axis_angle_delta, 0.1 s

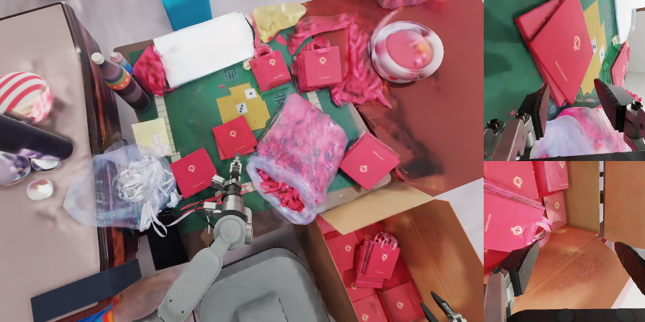R -89 -520 131, 73 -13 -67, 66 -12 74, 79. L 533 -128 67, 75 -36 -55, 50 -25 83, 45. Camera 365 -84 859, 19 -7 -98, -34 -94 0

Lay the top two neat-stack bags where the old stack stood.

right gripper: 8.0
left position: -1.6 0.4 4.9; rotation: -0.83 -0.45 -0.33 0.7; gripper: 4.5
